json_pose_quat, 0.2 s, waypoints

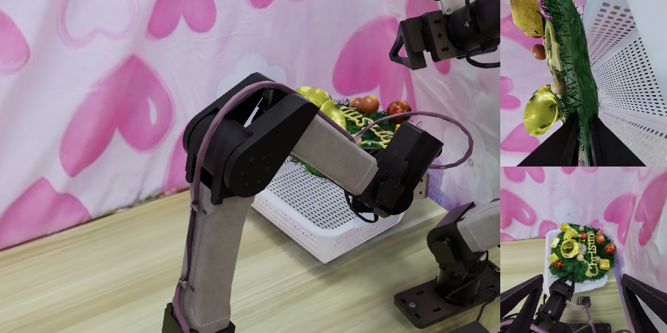R 154 -219 390, 80 0 -60, 0 -100 0, 90. L 207 -173 155, 85 -33 -41, -35 22 -91, 8. Camera -502 380 752, 75 -36 -56, -44 -90 0
{"right": {"position": [0.154, -0.219, 0.390], "rotation": [0.002, -0.895, 0.000, -0.446], "gripper": 0.090}, "left": {"position": [0.207, -0.173, 0.155], "rotation": [0.324, -0.447, 0.709, -0.439], "gripper": 0.008}}

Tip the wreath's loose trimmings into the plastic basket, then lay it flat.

{"right": {"position": [0.154, -0.220, 0.390], "rotation": [0.002, -0.895, 0.001, -0.446]}, "left": {"position": [0.212, -0.184, 0.185], "rotation": [0.312, -0.464, 0.667, -0.493], "gripper": 0.000}}
